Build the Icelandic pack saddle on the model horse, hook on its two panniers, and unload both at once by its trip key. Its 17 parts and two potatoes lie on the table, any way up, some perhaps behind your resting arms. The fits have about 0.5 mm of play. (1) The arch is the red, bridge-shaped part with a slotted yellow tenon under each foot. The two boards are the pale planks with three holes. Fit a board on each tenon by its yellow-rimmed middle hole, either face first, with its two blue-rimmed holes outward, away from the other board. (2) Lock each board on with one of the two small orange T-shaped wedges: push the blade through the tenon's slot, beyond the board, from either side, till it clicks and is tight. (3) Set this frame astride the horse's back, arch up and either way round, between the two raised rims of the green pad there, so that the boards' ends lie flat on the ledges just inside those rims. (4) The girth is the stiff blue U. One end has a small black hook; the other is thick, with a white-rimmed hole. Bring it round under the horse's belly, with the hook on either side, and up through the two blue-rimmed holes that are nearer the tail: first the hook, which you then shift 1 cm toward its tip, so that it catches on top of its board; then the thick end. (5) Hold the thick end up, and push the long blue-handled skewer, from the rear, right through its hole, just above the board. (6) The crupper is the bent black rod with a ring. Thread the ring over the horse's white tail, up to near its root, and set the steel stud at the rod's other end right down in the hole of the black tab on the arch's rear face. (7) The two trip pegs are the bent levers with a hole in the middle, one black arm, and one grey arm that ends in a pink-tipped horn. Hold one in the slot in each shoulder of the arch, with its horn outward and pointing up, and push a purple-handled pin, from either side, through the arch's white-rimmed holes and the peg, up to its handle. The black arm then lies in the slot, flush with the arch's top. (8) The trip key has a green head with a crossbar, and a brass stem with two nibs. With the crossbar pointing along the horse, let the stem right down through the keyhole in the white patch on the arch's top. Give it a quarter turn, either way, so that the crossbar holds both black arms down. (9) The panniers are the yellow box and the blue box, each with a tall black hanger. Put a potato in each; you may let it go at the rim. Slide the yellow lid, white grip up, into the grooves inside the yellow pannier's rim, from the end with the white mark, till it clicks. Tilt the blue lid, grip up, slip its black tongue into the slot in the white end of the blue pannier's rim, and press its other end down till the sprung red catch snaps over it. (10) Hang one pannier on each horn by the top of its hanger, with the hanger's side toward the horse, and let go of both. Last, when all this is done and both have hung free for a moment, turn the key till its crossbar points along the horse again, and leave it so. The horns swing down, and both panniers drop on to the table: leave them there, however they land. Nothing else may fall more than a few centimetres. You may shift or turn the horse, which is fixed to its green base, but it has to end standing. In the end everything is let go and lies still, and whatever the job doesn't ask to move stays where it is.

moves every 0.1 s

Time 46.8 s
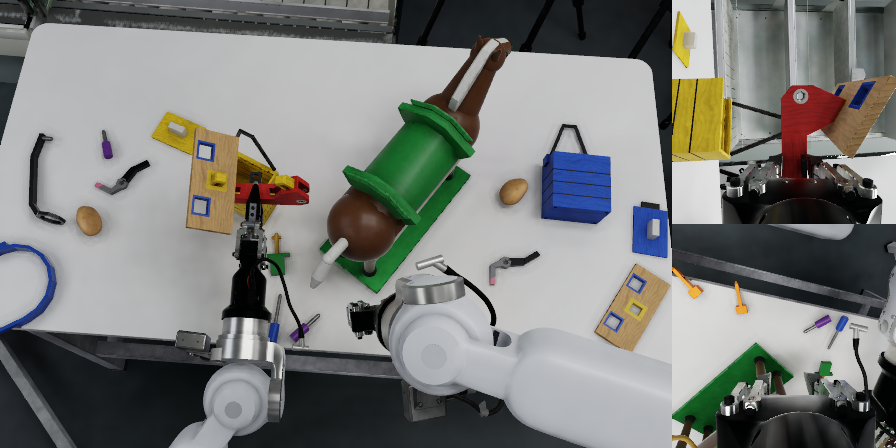C569 R510725305482592534403489479037e606640249 L470724350502490599503401490026e414757205

R513536493499496495500
R513536493499496496500
R513535494498496496500
R514535493498497497500
R514534495499497497500
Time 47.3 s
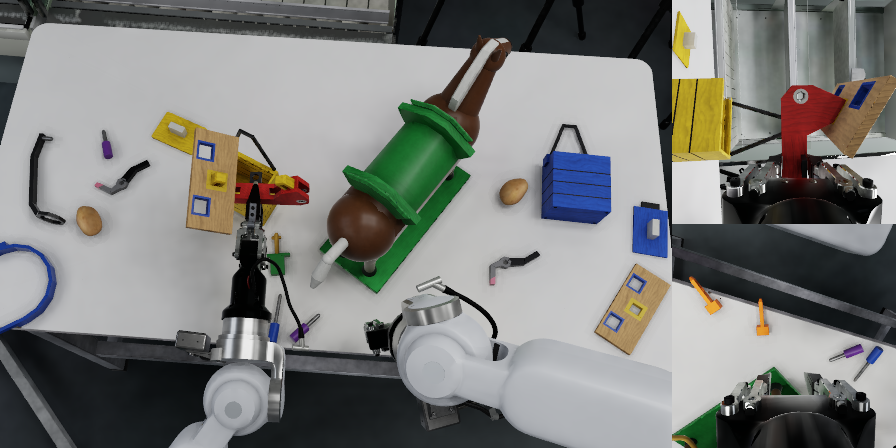C569 R517743303487594533404496472037e608646250 L470724350502490599503401490026e414757205

R514532494498497497500
R508522495
R507517497
R508515499500499500500
R508516498
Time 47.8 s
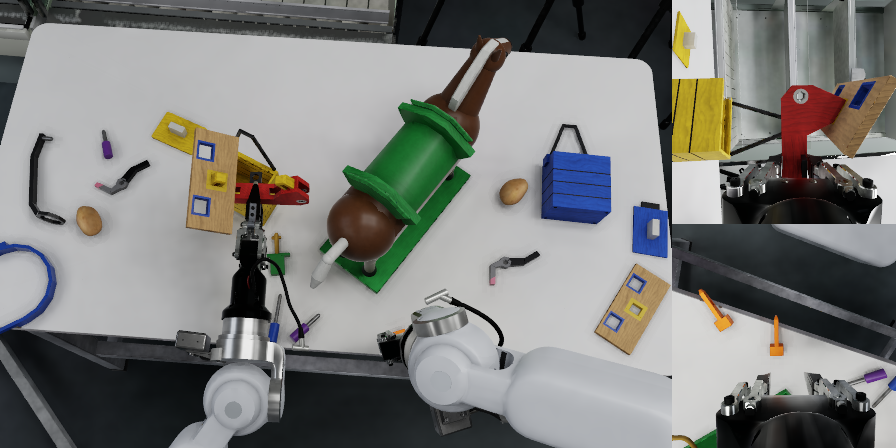C569 R522753301488594531405498469037e610651249 L470724350502490599503401490026e414757205

R506513497499499499500
R504511497e499500501
R503508499
R504507500
R504506501500499500500
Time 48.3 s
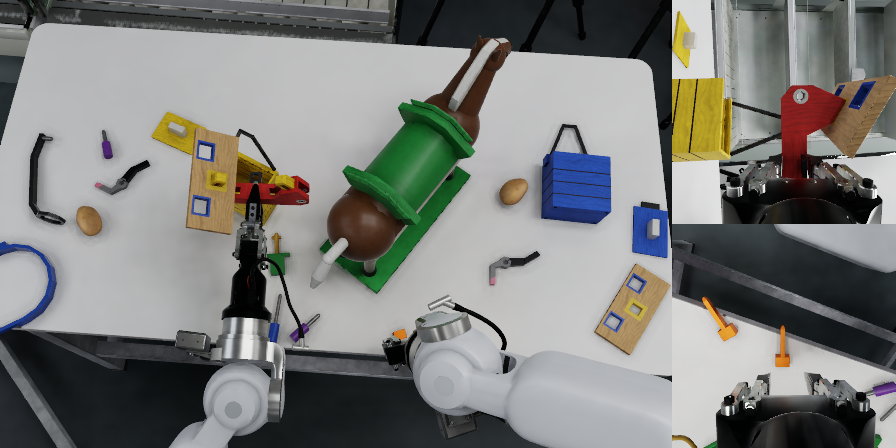C569 R524757300489595531405499468037e610652249 L470724350502490599503401490026e414757205

R504508499
R503507500
R501505500
R500502500
R500501500
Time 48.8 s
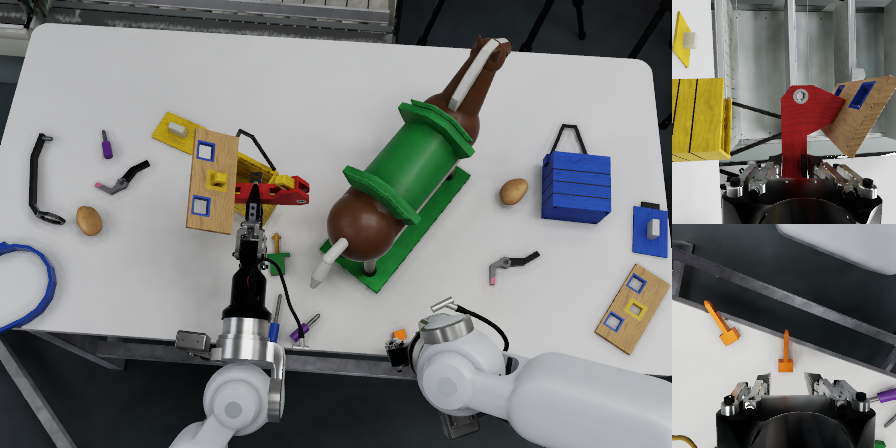C569 R525759300489595530405499467037e611653249 L470724350502490599503401490026e414757205

hold
R499509503500501499500
R499516505499502499500
R499517504499502500500
R500510504
R499508502
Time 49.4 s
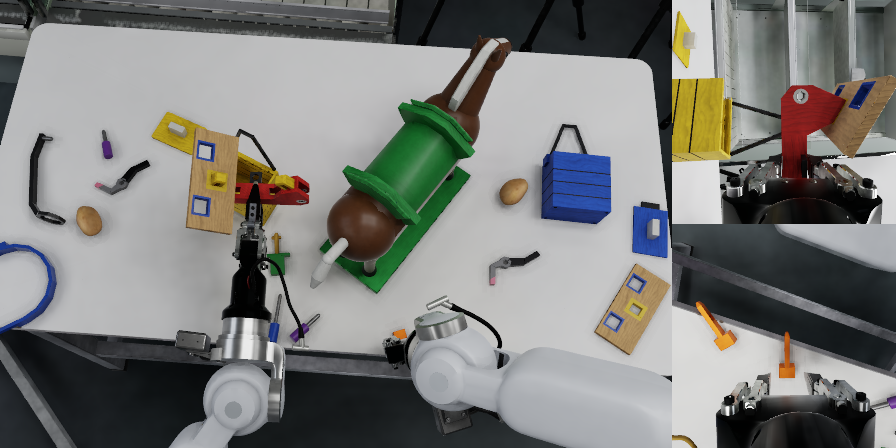C569 R524764302490595530405499470037e609655253 L470724350502490599503401490026e414757205

R499508503
R499509502
R499509502499501499500
R499507502
R500506503
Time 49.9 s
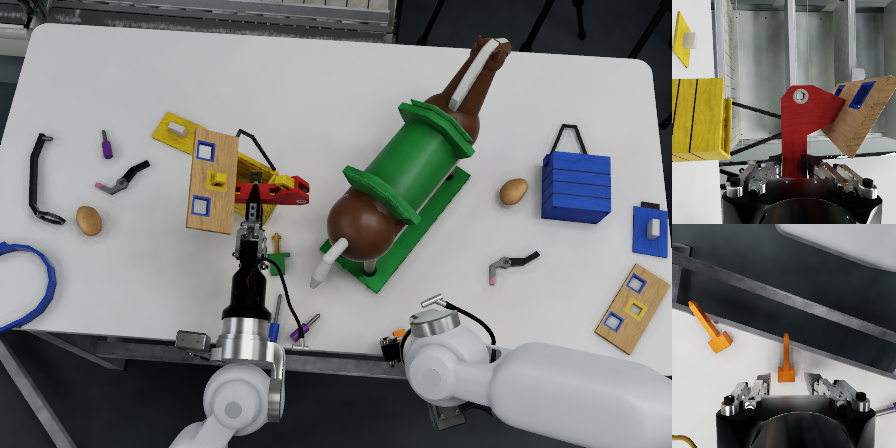C569 R524768303490595529405500470037e607656255 L470724350502490599503401490026e414757205

R500507503
R499506502
R500503501500500500463
R500501501500500501463
R500501500500500501475
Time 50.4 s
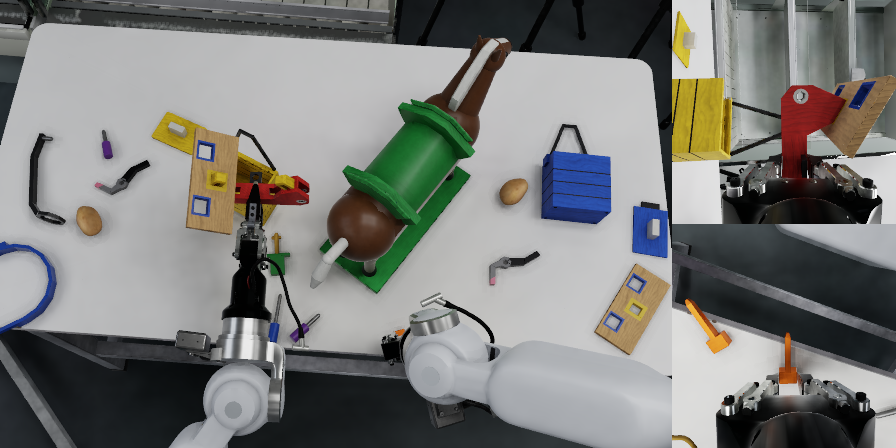C569 R524770304490595530405499470020e607657256 L470724350502490599503401490026e414757205

R501501500500500500481
R500501499500500500481
R500501499500500500481
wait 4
R500490499
R500479499
R499471503
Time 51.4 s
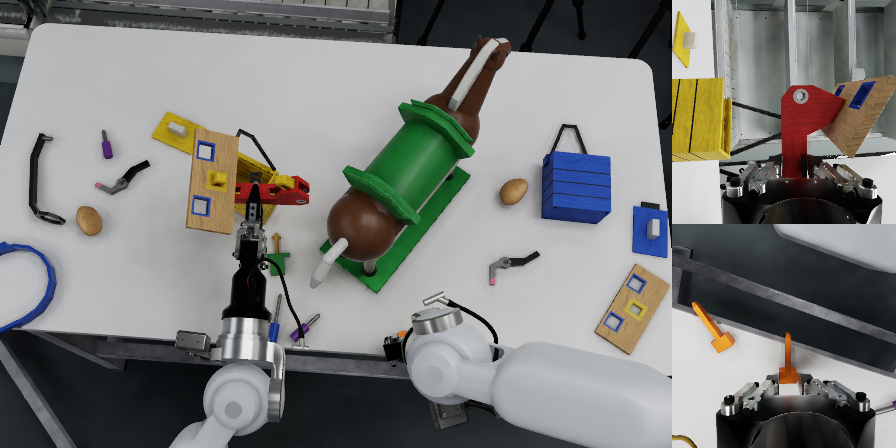C569 R524765302490595529405499470019e607655254 L470724350502490599503401490026e414757205

R498469504
R496461511
R493452518501501502490
R492445526502501502490
R492444527502501502490
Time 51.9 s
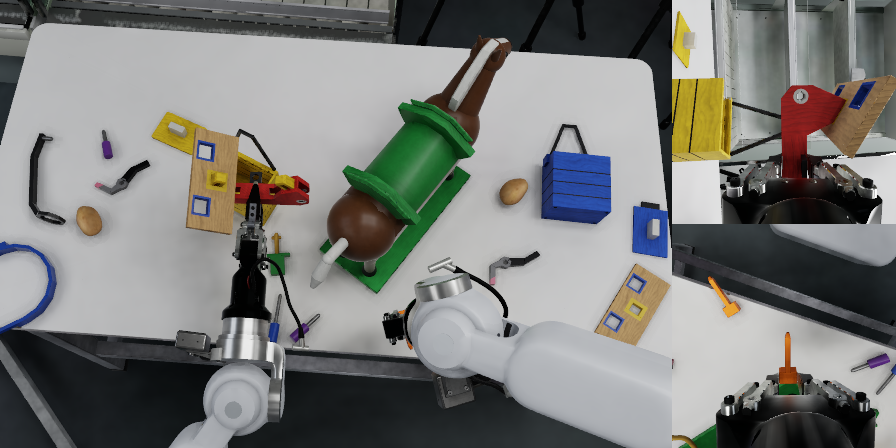C569 R522745307489595527404497471019e607646250 L470724350502490599503401490026e414757205

R489443529502502503490
R488443529502502504490e489469496
R487444530502502504490e487469497
R486446531502503504490
R482448532501504506490
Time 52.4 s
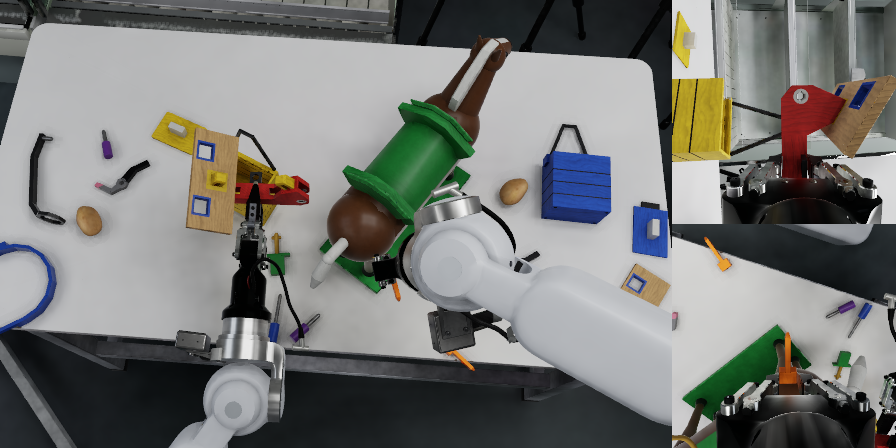C569 R515720320483595528404490475019e601633250 L470724350502490599503401490026e414757205

R480448533501504507490
R476453535501504508490
R471457536501504509490
R470468532501504508490e478487512
R472478527500505508490e480491512
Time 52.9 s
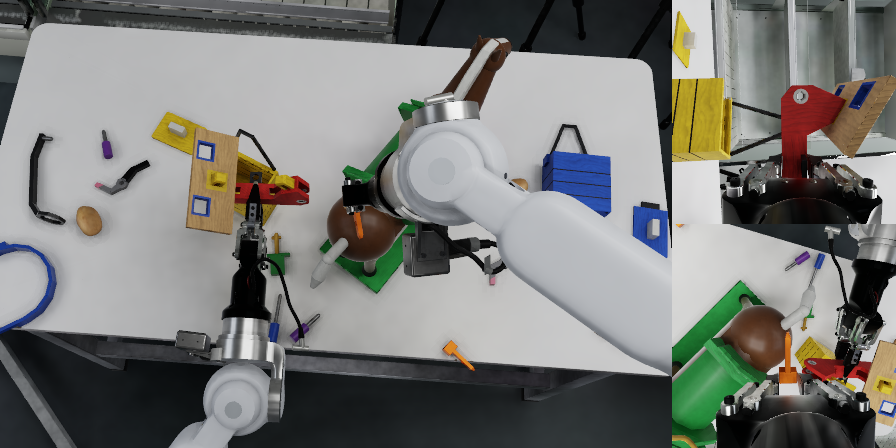C569 R502701335472592529404477481019e592627256 L470724350502490599503401490026e414757205

R473483524500504508490
R484489516500503505490
R481494514500503505490
R473496518500503507490
R467497520500503508490
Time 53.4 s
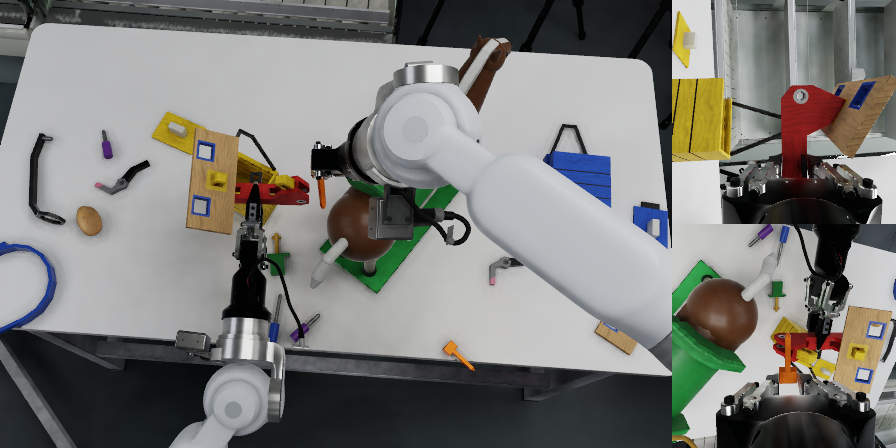C569 R491699345464588531407467487019e585627263 L470724350502490599503401490026e414757205

R479496514500502505490
R478499512500502505490
R472502515500503507490
R467506515499503507490
R479502511500502504490
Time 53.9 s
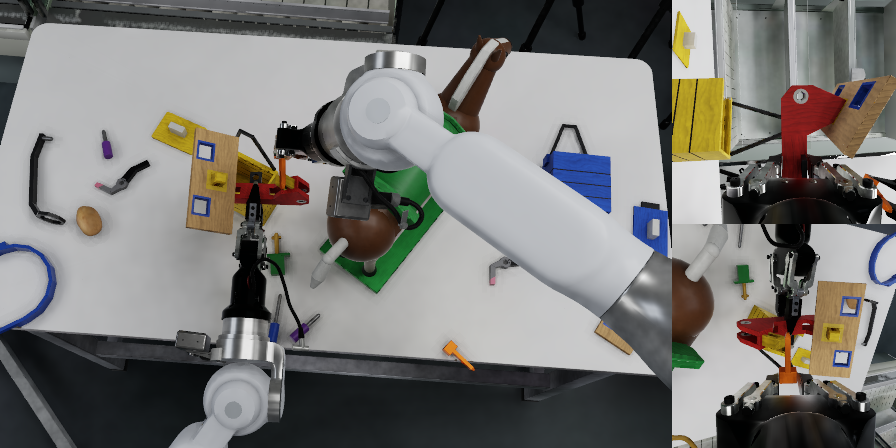C569 R479702352458585532410458492019e578630270 L470724350502490599503401490026e414757205

R478503511500502504490
R472505514500502505490
R469509513500502505490
R479504510500502504490
R483502508
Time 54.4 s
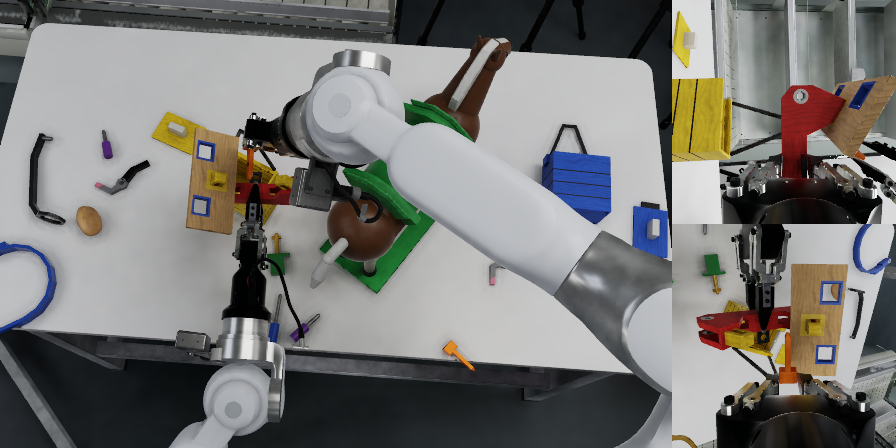C569 R468706357454582533412453495019e571633275 L470724350502490599503401490026e414757205

R482501508500501503490
R482501507
R487501507
R488499505501500502490
R490499504
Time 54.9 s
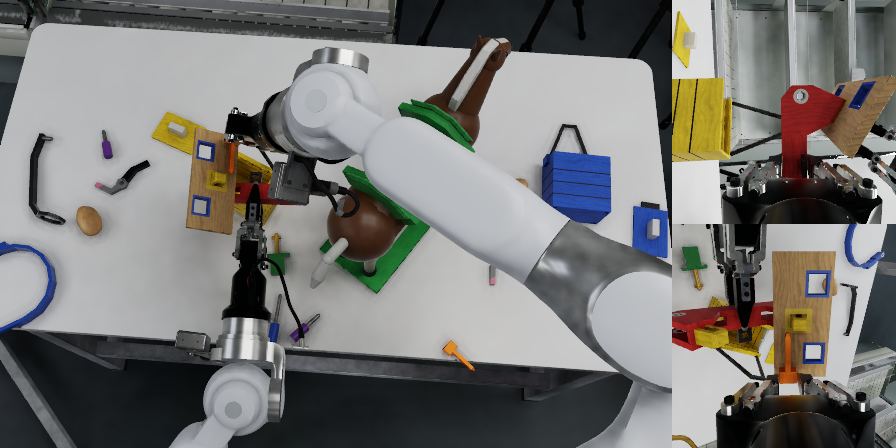C569 R461708360452581533413450496019e566636279 L470724350502490599503401490026e414757205

R492499504
R491498504500501502490
R492498504
R492498503
R494497502
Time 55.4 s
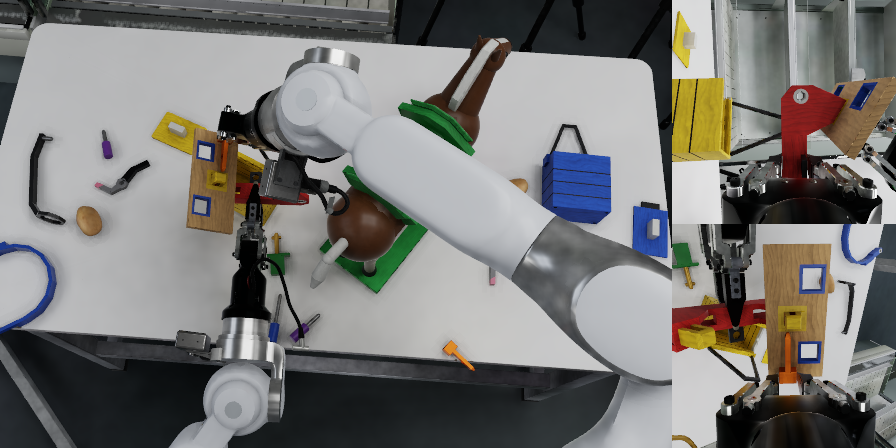C569 R458710362451581533414449497019e563637280 L470724350502490599503401490026e414757205

R496496501
R498495501e502504501
R498495501e502504501
R499496501
R499496501
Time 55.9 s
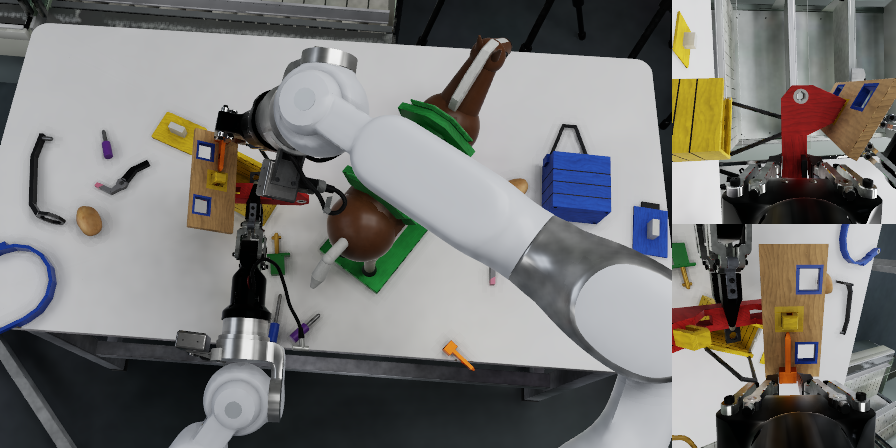C569 R457709362451581533414449497020e563638280 L470724350502490599503401490026e414757205

R499496501
R499498501
hold
hold
hold
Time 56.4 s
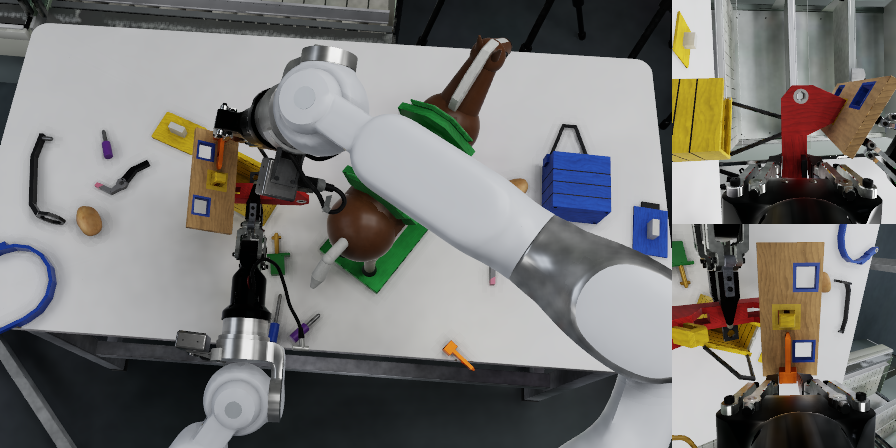C569 R457709362451580534414449497020e564638280 L470724350502490599503401490026e414757205

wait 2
R501501497
R500502493501501500490
R500502492
R499501491
R500500493
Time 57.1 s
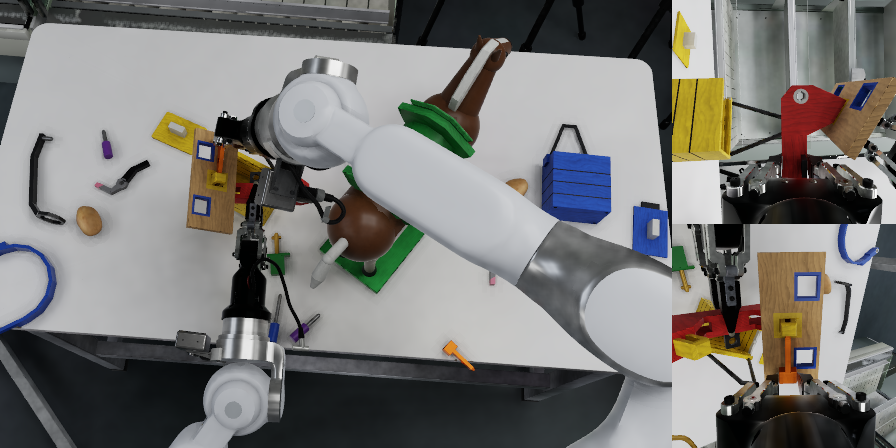C569 R457709360451580535414448497020e565637280 L470724350502490599503401490026e414757205

R499501493
R499501492501500500490
R500500492502500500490
R500500493
R500501495
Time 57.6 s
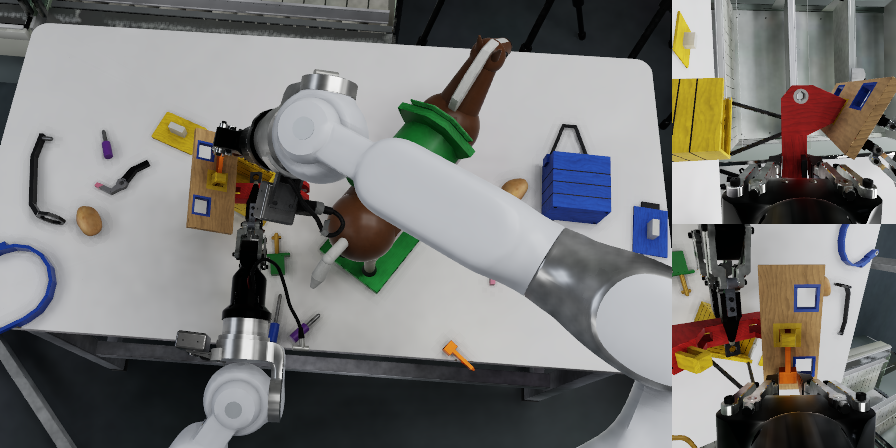C569 R457709357451579536414448496020e567637279 L470724350502490599503401490026e414757205

R500501498
hold
hold
R500500495502501500490
R500500491503502500490
R500501491
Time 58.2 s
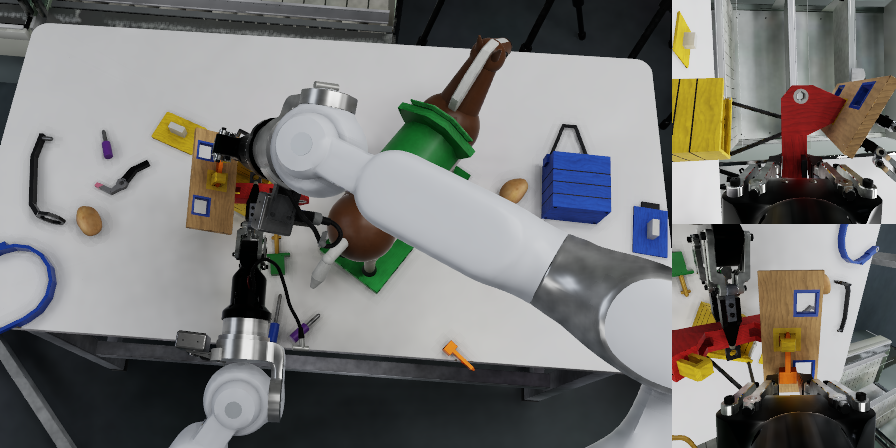C569 R457709355451578539414448497020e568636278 L470724350502490599503401490026e414757205

R500502492
R500501493501500500490
R500501495
R500501494
R500501494
